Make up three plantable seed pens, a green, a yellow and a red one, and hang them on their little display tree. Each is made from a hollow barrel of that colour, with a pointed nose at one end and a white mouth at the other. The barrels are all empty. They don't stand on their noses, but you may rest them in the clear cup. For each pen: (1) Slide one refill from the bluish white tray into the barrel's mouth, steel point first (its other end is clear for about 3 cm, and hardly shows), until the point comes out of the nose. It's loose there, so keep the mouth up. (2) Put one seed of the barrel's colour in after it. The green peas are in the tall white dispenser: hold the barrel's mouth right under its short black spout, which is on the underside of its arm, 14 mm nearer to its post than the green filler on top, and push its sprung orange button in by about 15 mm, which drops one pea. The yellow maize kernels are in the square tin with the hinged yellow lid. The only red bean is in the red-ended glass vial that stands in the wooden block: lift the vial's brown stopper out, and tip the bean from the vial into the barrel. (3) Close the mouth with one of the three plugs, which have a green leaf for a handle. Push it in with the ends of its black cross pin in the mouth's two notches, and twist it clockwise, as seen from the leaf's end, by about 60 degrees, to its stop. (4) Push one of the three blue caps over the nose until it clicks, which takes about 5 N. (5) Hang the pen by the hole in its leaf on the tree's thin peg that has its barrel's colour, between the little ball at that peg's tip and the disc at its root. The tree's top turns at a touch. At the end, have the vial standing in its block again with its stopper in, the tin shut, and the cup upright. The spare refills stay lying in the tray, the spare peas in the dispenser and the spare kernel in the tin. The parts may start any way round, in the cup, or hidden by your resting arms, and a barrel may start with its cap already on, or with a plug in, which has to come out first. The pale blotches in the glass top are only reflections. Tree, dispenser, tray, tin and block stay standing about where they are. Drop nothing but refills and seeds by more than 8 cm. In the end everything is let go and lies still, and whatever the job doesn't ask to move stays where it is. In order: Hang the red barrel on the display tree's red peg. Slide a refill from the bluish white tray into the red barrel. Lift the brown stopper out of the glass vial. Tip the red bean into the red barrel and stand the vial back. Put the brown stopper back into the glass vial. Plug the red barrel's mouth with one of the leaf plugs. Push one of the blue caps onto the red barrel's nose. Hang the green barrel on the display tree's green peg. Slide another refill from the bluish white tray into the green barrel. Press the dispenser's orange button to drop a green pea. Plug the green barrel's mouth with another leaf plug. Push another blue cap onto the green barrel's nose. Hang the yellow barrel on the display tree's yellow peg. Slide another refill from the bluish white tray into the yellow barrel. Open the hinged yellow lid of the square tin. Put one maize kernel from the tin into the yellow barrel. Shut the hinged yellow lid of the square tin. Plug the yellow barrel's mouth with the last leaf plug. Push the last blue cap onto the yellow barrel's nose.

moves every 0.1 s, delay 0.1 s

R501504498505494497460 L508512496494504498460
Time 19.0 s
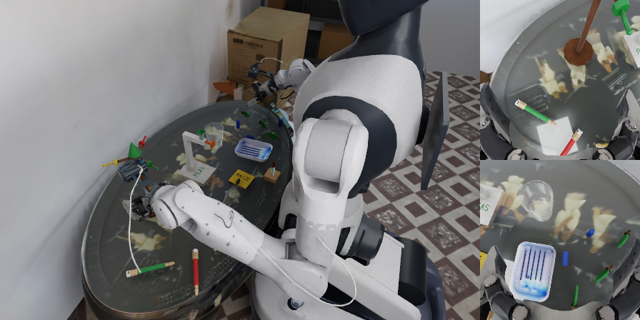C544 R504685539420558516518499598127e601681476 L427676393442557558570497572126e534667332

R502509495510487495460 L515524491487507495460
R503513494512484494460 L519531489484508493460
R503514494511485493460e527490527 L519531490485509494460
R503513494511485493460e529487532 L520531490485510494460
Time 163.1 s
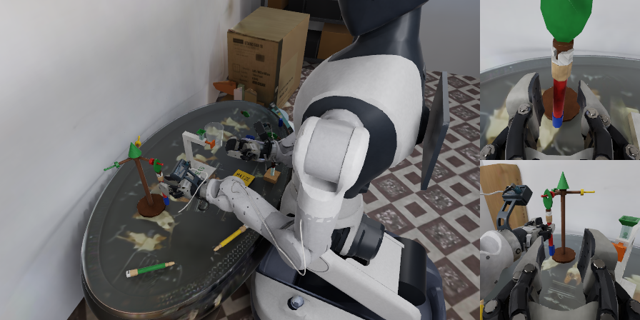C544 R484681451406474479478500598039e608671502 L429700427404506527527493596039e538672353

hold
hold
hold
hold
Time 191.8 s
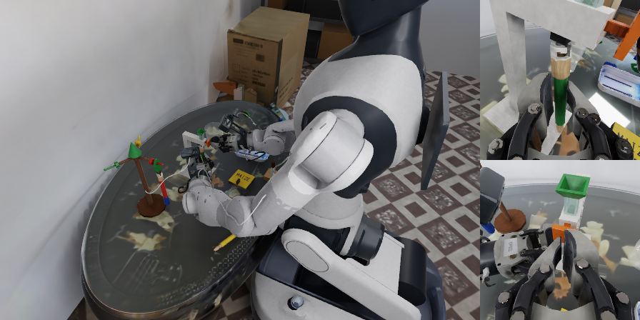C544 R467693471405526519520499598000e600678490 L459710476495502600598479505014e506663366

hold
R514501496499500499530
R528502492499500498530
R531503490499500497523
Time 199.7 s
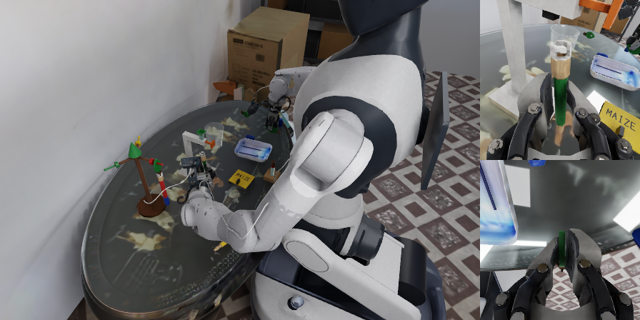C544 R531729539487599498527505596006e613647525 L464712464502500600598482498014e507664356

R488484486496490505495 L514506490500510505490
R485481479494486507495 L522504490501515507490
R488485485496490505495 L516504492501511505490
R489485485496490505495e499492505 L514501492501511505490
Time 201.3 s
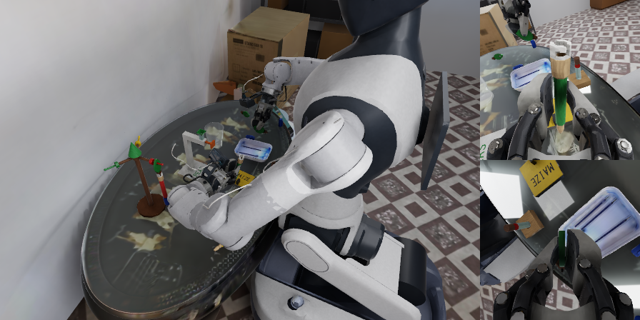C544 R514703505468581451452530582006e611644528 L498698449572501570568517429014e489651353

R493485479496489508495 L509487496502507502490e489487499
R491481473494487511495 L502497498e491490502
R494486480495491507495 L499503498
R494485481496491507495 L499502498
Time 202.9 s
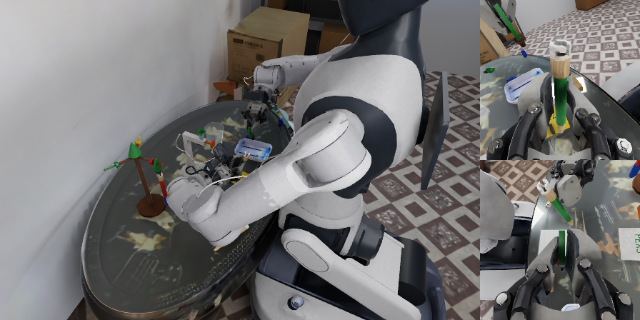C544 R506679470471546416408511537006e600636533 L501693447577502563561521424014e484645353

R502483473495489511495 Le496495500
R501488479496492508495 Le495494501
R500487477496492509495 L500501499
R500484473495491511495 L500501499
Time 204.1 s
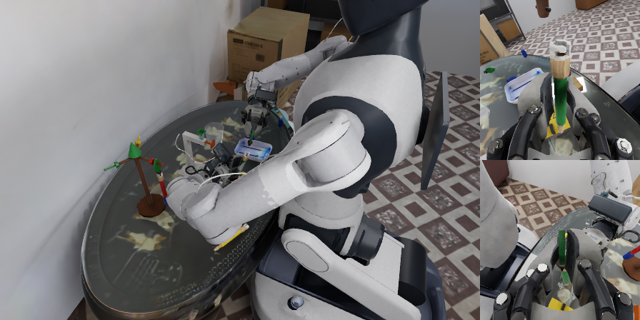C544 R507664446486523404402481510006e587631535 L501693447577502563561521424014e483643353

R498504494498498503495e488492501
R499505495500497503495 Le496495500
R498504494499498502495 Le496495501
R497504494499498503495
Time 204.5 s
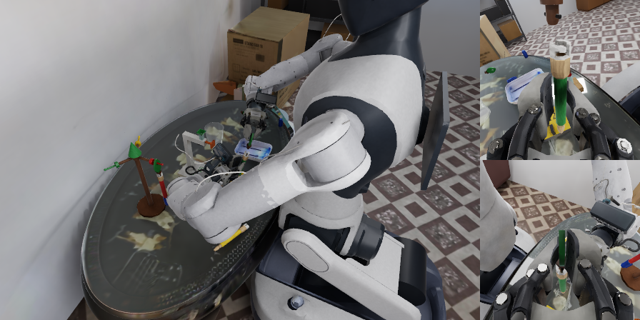C544 R506665444488520403403477508006e584630534 L501693447577502563562521424014e483643353

R499504496
R499502499e495493501
Re496492502
hold
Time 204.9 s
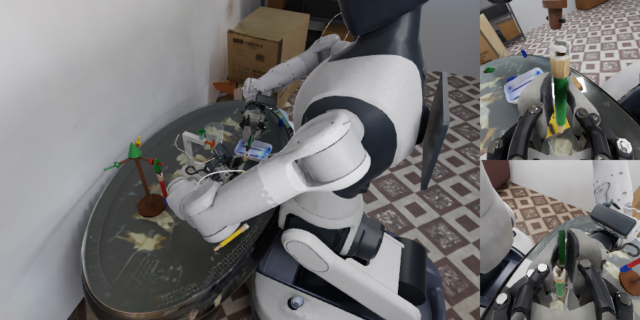C544 R506666443489519402403475506006e582630534 L501693447577502563561521424014e482642354

hold
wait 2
R500502500
R501505500
R501508499
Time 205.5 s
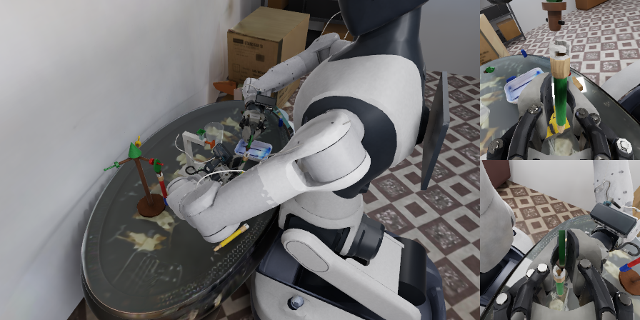C544 R506667443489519402403475506006e581629534 L501693447577502563562521424014e482642354

R501508499
R501505499e496494501
R501502500e497493501
R500502501
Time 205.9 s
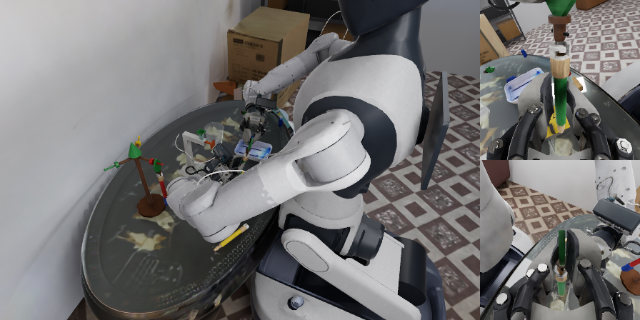C544 R506669442489519402403475507006e580629534 L501693447577502563562521424014e482642354

R500503501
R499505500
R499506500
R499507500e494494500
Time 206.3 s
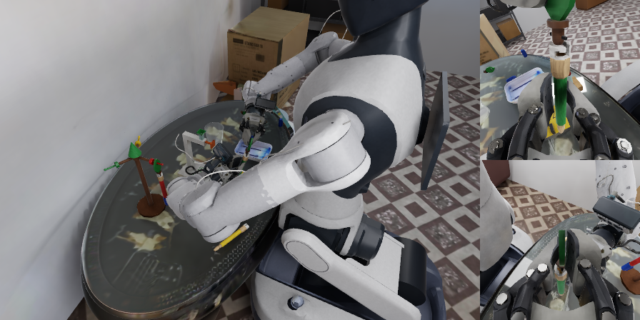C544 R506669443489519402403475506006e579628534 L501693447577502563562521424014e482642354

R499509501e493493500
R499510502 L501498501
R500500500500500500495 L502497501
R500500500 L502496501
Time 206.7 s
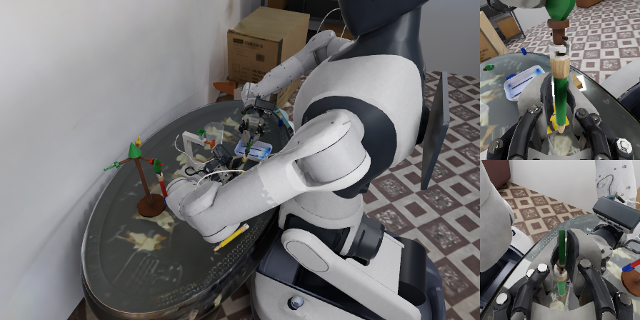C544 R505670443489517402403475506006e577626534 L501694447577503564562521424014e482642354

L502496501
R500502501 L501497501
R500502501 L501498501
R501501501 L501498501
R502500501 L501498501
R502500502502500499495 L501498501
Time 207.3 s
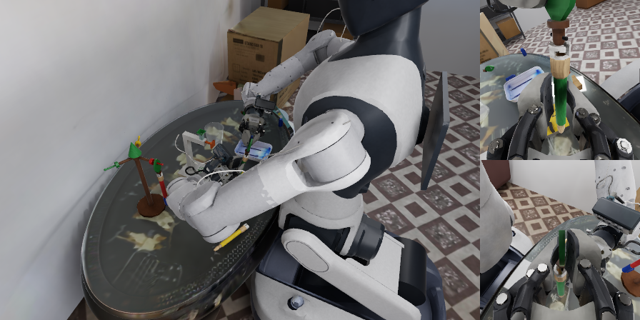C544 R505670442489517402403475507006e578626534 L501694447577503563561521424014e482642354

R503499502
R502500501
Re499493501
R501502500e497493501
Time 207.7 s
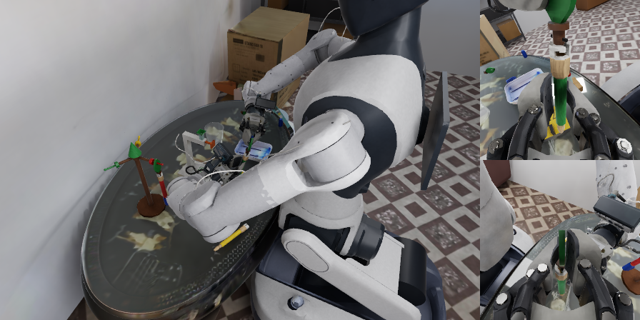C544 R506669443489518402403475506006e578625534 L501693447577502563562521424014e482642354

R501503500
R500504500
R499504501
R499504500
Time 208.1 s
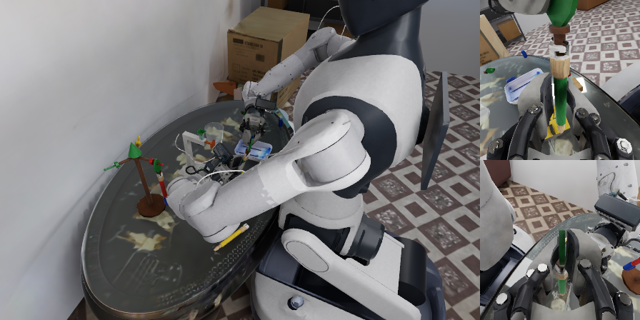C544 R506670443489519402403475506006e577624534 L501693447577502563562521424014e482642354

R500503500
hold
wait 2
R500503500
R499505501
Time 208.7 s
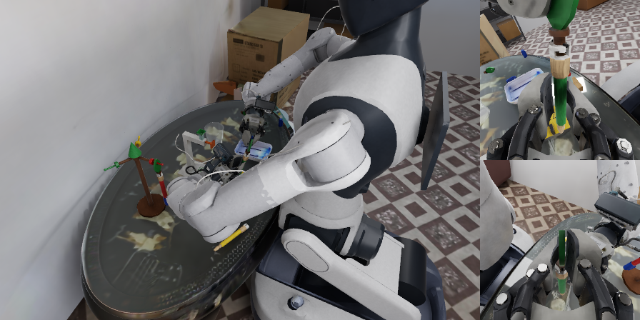C544 R506671443489519402403475506006e577624534 L501693447577502563562521424014e482642354

R499506501
R499506501
R499504500
R500502500e497496500
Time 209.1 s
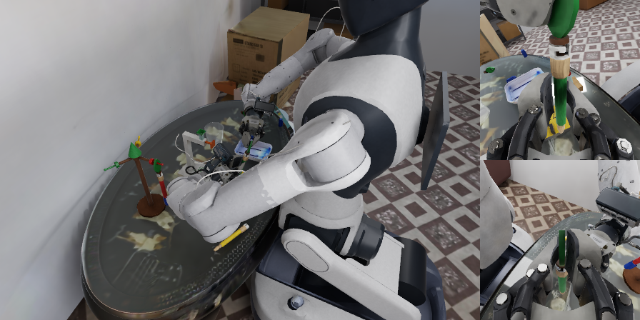C544 R505673443489519402403475506006e576625534 L501693447577502563562521424014e482642354

Re498495500
hold
hold
hold
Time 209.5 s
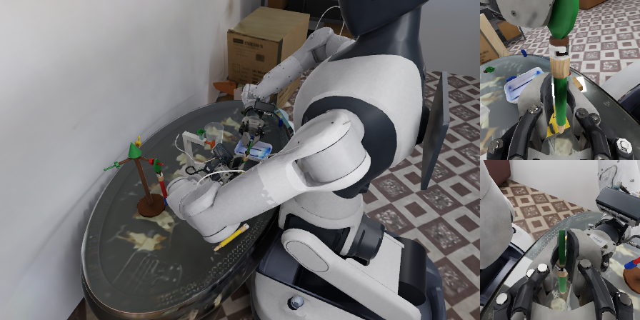C544 R505673443489518402403475506006e577624534 L501693447577502563562521424014e483642352

R499501500499508501495 L500499501502491499490
R498501500497516502495 L500499501504483498490
R502500499495519502495 L503499499505482497490
R503500499495519501495 L504498499505482497490
R502499500495519501495 L503498500505481497490
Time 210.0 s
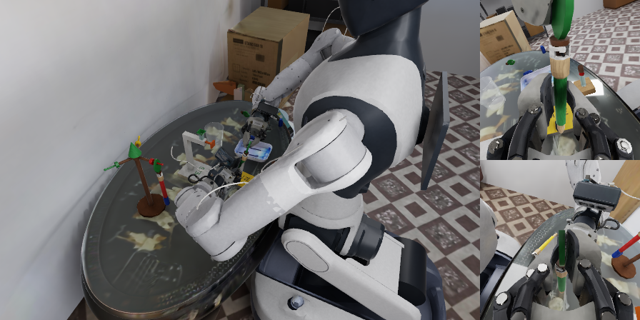C544 R504673444467514407408473528006e585626535 L500693448561498579577523441014e487645343

R502499499494519501495 L504498499505481497490
R502500499494519501495 L503499499505481497490
R503501499495519501495 L504499499505481497490
R503501498497511500495e515509498 L504500499503489498490
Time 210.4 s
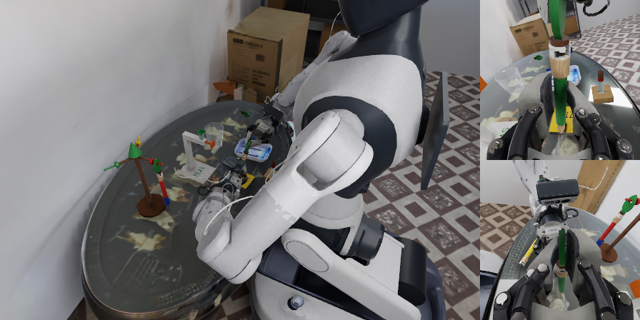C544 R503673444442506419421473555006e594628536 L500693448536490593591525467014e493648333

R504501498498503499495e507506498 L504500499
L499497501
L499497501
L500498501
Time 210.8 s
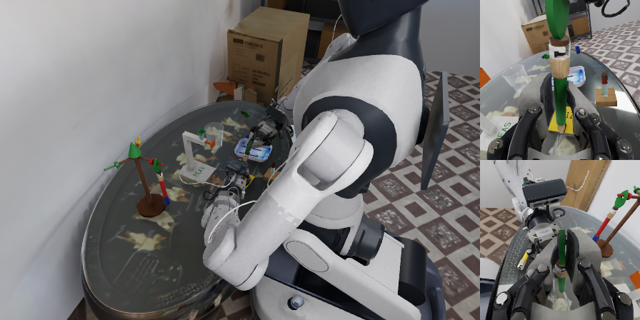C544 R504673444437505423424475560006e598630535 L501693448531488594593524473014e496649330

L500498501
L499498501
L499498501
L499498501
L499498501
L499498501
L499498501
hold
R500500499500500500531
R500500499500500500531
R500500500500500500524
R500500500500500500506 L501502499
L501502499
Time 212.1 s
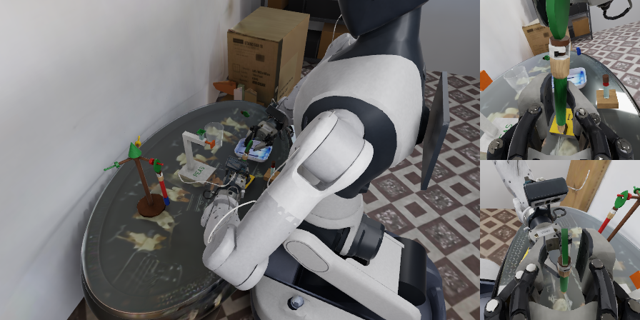C544 R504673444437505423424475560035e598630535 L501692448530488594593524473014e496649330

L501502499
hold
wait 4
R508499512500500500505
R518499524500500499505
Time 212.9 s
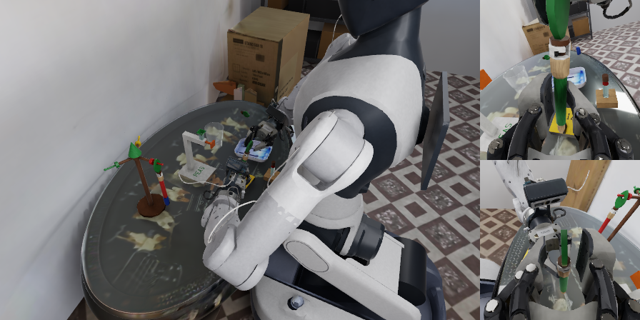C544 R505673444437504422424475560036e599629535 L501693448530488594593524473014e496649330

R519500528501500498500
R509500520501501491500
R499500515500501485500
R495499512500501484500
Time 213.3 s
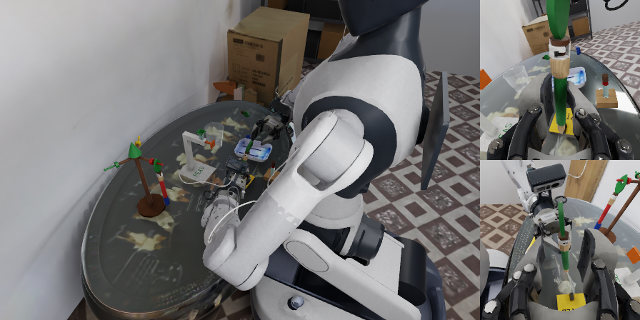C544 R510674453438511423422483560039e608625536 L501693448530488594593524473014e496649330

R492500512501501483500
R493500512500502482500
R494500514500503483500
R496502516501503483500
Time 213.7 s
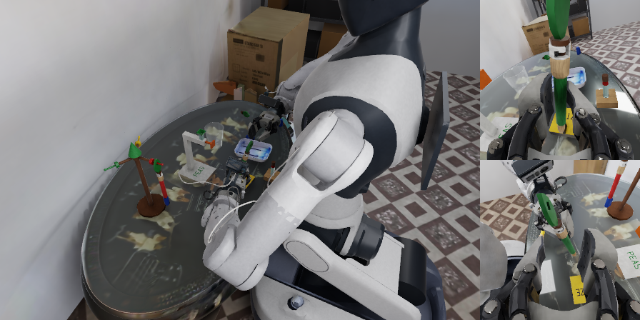C544 R508675457441528424422505563039e609622536 L501693448530488594593524473014e496649330

R496503517501503483500
R497504520502504483500
R498506522502505483500
R499506524502506483500
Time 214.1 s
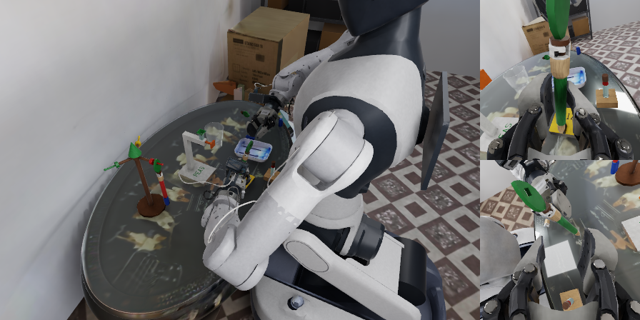C544 R508678464447544427430525566039e609620536 L501693448530488594593524473014e496649330

R500507526502507483500
R501508528503508484500e503501499
R502509529503508484500e502502499
R504511529502508483500
